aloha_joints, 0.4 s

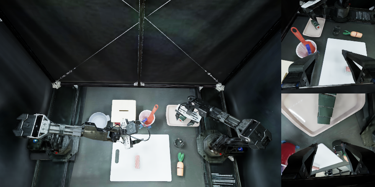R joints -47 -15 43 13 65 71, 133 -273 100, -19 11 -98, -54 -84 1, 60. L joints -2 -7 27 40 17 -46, 32 -8 215, 17 -80 -57, -98 -21 0, 60. Camera -200 13 1244, 42 -2 -91, 1 -100 2
[-0.027, -0.121, 0.474, 0.695, 0.304, -0.808, 1.00, -0.814, -0.263, 0.750, 0.228, 1.136, 1.244, 1.00]

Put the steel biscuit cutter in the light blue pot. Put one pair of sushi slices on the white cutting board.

[-0.027, -0.121, 0.474, 0.695, 0.304, -0.808, 1.00, -1.208, -0.130, 0.677, 0.301, 1.174, 0.950, 1.00]
